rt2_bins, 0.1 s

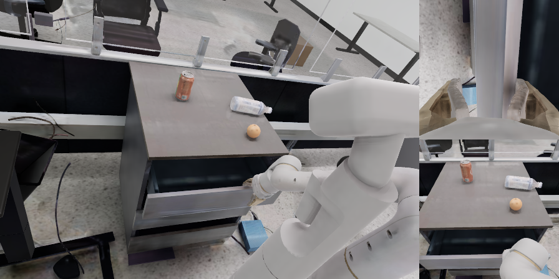R 330 -98 -138, 34 1 -94, 94 1 34, 67. Camera -208 510 700, 65 -41 -64, -29 -91 29

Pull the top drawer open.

0 123 128 128 127 133 128 160
